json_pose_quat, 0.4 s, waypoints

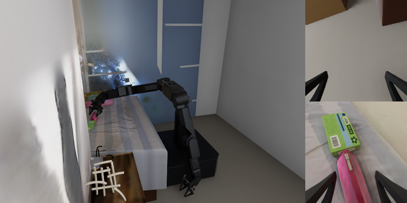R 817 -86 56, 47 60 -65, 83 -54 10, 66. L 156 455 -492, 79 20 -58, 0 -95 -32, 99. Base. Camera 717 1547 796, -25 -90 -37, -96 26 0
{"right": {"position": [0.817, -0.086, 0.056], "rotation": [0.161, -0.788, -0.451, -0.387], "gripper": 0.066}, "left": {"position": [0.156, 0.455, -0.492], "rotation": [0.147, -0.886, 0.072, -0.433], "gripper": 0.099}, "base": [0.000, 0.000, 0.000]}

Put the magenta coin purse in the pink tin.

{"right": {"position": [0.816, -0.086, 0.054], "rotation": [0.157, -0.788, -0.454, -0.385]}}
